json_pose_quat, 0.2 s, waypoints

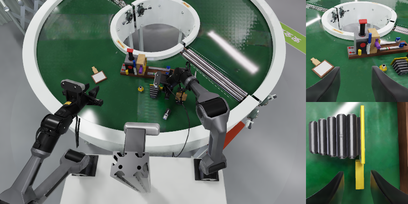R 411 -84 50, 23 32 -92, 97 -13 20, 34. L 253 224 281, 89 -25 -38, -27 -96 1, 40. Camera -145 -39 921, 47 1 -88, 4 -100 1
{"right": {"position": [0.411, -0.084, 0.050], "rotation": [0.042, -0.727, -0.657, -0.196], "gripper": 0.034}, "left": {"position": [0.253, 0.224, 0.281], "rotation": [0.080, 0.822, -0.110, 0.553], "gripper": 0.040}}

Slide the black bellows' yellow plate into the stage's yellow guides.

{"right": {"position": [0.414, -0.084, 0.047], "rotation": [0.039, -0.723, -0.660, -0.199]}, "left": {"rotation": [0.080, 0.823, -0.110, 0.552], "gripper": 0.041}}
